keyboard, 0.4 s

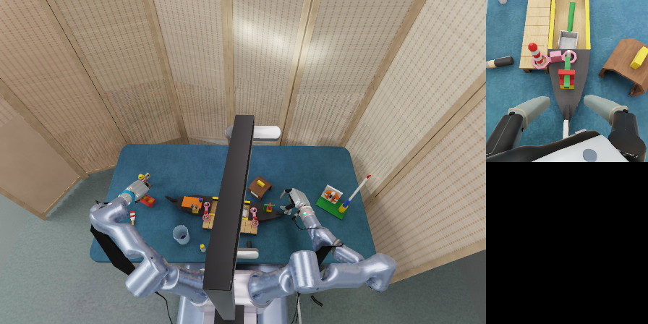R 201 1154 538, -65 75 5, 10 3 99, 37, tips 3 70 132, 5 129 139, -7 87 84, -25 86 81, -44 91 80. L -511 1276 606, -27 96 -6, 46 18 87, 8, tips -1 77 133, 1 110 139, 11 83 87, 29 83 82, 48 89 80. Camera 1333, 1 83 55, 100 -2 0

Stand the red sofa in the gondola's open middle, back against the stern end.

R> z3 L> r15 x8
